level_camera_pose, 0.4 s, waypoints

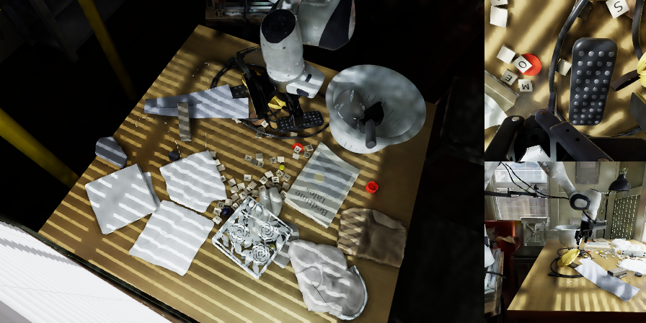R 153 754 542, 23 97 7, -24 -1 97, 76. Camera 834, 0 89 45, 100 0 0
R538688386523597507476499597076

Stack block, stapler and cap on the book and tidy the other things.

R546703388527596507478500598076
